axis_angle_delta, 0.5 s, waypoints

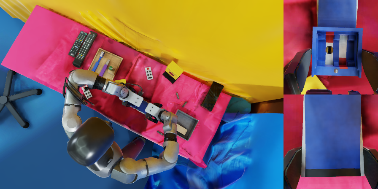R 265 -71 17, -11 57 -81, 99 16 -2, 66. L 247 39 70, 6 -35 -94, -98 -18 0, 64. Camera 184 -74 1131, 11 8 -99, 62 -78 0

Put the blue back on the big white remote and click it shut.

right position: 0.0 0.0 0.0; rotation: 0.26 -0.90 0.34 0.2; gripper: 2.6
left position: 0.1 0.2 -0.8; rotation: -0.98 -0.18 0.10 4.8; gripper: 2.3
